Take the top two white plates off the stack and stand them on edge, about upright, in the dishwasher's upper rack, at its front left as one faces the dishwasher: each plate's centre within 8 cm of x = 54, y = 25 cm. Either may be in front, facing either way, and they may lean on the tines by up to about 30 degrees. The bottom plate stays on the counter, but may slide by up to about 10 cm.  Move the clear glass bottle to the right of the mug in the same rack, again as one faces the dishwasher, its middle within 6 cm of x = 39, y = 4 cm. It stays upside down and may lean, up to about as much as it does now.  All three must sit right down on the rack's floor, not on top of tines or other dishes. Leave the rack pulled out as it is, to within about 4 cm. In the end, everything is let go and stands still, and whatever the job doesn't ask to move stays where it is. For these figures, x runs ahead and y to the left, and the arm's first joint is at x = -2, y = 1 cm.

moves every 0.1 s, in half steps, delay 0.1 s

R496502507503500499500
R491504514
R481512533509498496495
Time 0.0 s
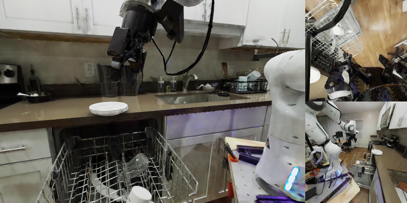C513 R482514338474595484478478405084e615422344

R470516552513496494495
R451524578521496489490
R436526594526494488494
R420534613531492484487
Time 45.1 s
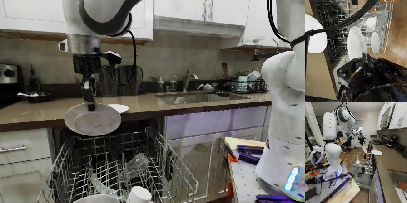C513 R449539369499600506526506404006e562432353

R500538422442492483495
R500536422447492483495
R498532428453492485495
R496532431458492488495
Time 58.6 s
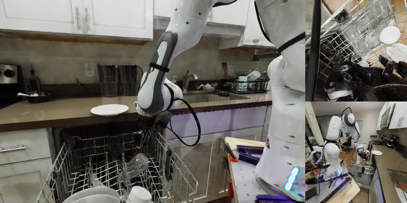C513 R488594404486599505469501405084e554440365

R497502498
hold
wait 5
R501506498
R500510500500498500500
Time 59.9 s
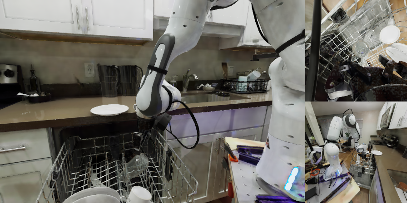C513 R488598403486599503470498405084e551443368

R486562519505488503500
R485562517505490503500
R483560513505492503500
R484556511505494503500
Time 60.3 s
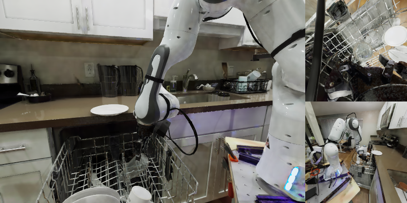C513 R487605405486599502472498404084e548448373

R484552511505494503500
R485552512505494503500
R485546512505494503500
R485542512505494503500
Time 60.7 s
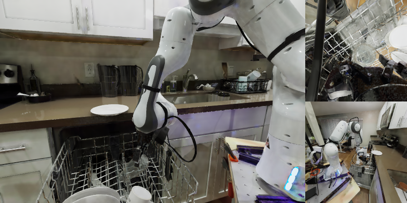C513 R486613405486599502472498404084e543454376

R488532511505494503500
R489522510505494503500
R492512509505494503460
R494504510505494503460
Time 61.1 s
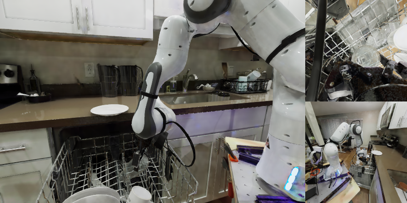C513 R485618405486599502472498404083e541459378

R495500508505494503460
R497494508505494503460
R497494508505494503460
R497494508505494503460
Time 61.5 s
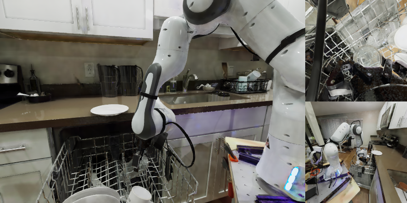C513 R484619405486599502472498404076e541459379

R497494508505494503490
R497494508505494503490
R497494508505494503490
R499494506505496503490
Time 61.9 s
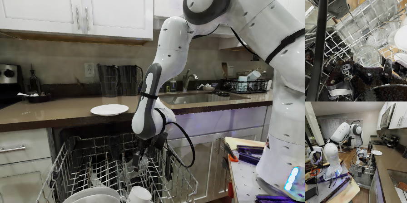C513 R484619405485599502473498404076e541459379

R497490505504498500490
R495486504502498497490
R490478505501498491490
R485468505498498485490
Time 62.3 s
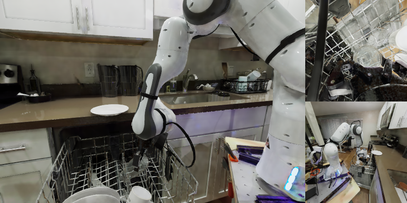C513 R484619406485599503474499403076e540459377

R482450503497498479490
R478436501494500475490
R479416499496502476490
R483404501497502479490
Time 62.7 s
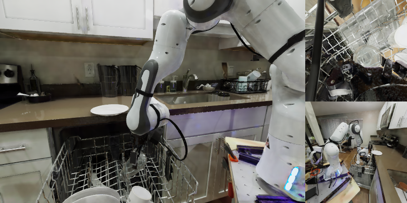C513 R482615407494600501476499403076e539457372

R488392500496502483490
R493384500497504486490
R497378498499504487490
R499376497499504487490
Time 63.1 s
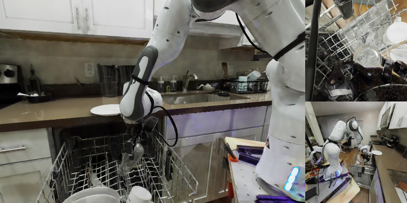C513 R479604408501600499476499403076e542451367

R516388486499500487490
R530400479499496487490
R561424463499490487490
R591444449500484486490
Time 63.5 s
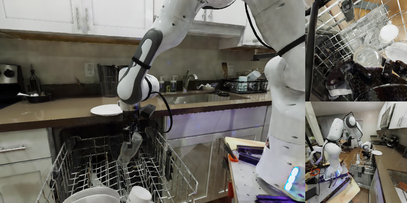C513 R479589407505600498480499402075e549443363

R620462433500478486490
R635468424500474486490
R639470422500470488490
R638470424500468493490
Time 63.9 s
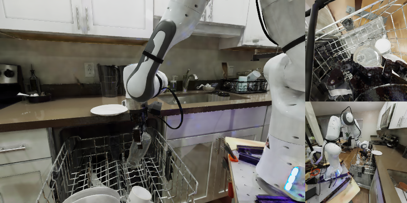C513 R494588399512599499492500400075e556437361

R627476429500470496490
R617480434500474496490
R591486449499480497490
R569494461499486497490
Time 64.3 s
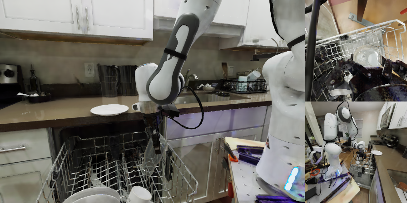C513 R508588391515599501504500400075e563432358

R545496477500490500490
R527496486
R518492490
R514488492
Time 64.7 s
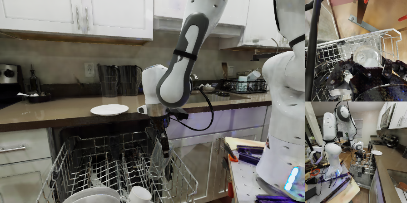C513 R513589388516599501509499400075e566431358

R511488493
R511488493
R511488493
R511488493
R511488493
R510486495
R509488496
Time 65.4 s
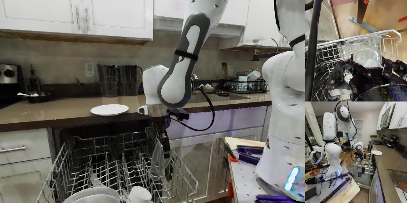C513 R514589387516599501510500401075e566431358

R507490497
R506492499
R503496499
R503496499
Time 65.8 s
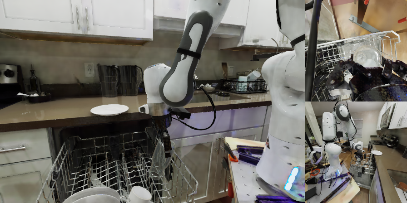C513 R514588387515599501511500401075e568430357

hold
hold
hold
hold
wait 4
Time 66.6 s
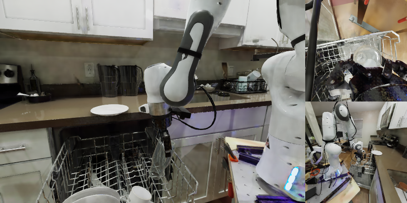C513 R515588387515599502510500401075e568430357

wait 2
R500504500
R500508500
R499520502
R498532503502500501490
R495548504
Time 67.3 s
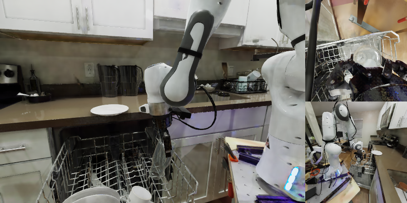C513 R515588387515599502510500400075e567430357

R491562506
R490572505502502504490
R488578504501504506490
R485578505500506507490
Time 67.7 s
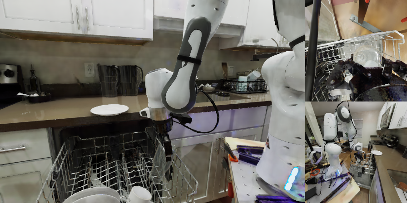C513 R515594387514599504510502401075e562433358

R484578507499506509490
R484576507498508511490
R483576508497508512490
R484572507496512514490
